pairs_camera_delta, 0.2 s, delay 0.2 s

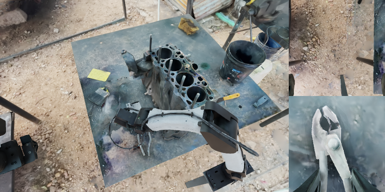R -26 131 796, -6 8 99, 94 -32 8, 37. L -362 160 451, -21 10 97, 91 -34 23, 98. Camera 773, 0 -54 -84

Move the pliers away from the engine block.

R: position x=-20 y=-36 z=-37 rotation rx=+4.1 ry=-5.3 rz=+3.9 grip=-11
